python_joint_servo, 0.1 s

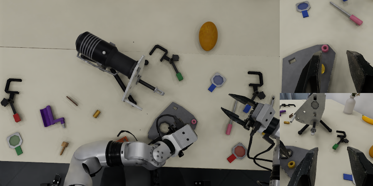R joints -17 -67 8 25 57 -14 73, 297 -231 158, 53 83 -19, 85 -51 14, 37. L joints -53 12 -64 -16 -66 46 43, 225 -139 71, 48 -68 -55, -83 -56 -4, 32. Camera 144 13 840, 25 1 -97, 3 -100 0
right.servo_j([-0.292, -1.161, 0.148, 0.444, 0.997, -0.243, 1.269])
right.gripper.move(0.037)
left.servo_j([-0.917, 0.214, -1.112, -0.280, -1.145, 0.808, 0.746])
left.gripper.move(0.032)

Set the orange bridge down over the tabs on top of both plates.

right.servo_j([-0.405, -1.208, 0.268, 0.354, 0.857, -0.143, 1.226])
right.gripper.move(0.042)
left.servo_j([-1.007, 0.325, -1.160, -0.331, -1.104, 0.813, 0.524])
left.gripper.move(0.031)
